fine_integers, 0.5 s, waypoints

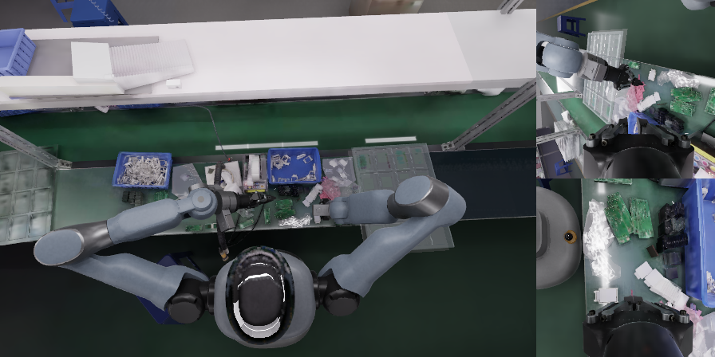R 314 -256 53, 23 11 -97, 97 -4 22, 1. L 310 -42 297, 18 -75 -64, -15 62 -77, 16. Camera 66 -18 1287, 31 -1 -95, -5 -100 0
31367,-25577,5323,21757,21196,3641,97,31008,-4209,29677,-3228,27375,-12787,1574

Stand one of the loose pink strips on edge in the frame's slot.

30069,-25796,2396,21858,20948,3447,0,30890,-4104,29630,-3194,27412,-12806,1636
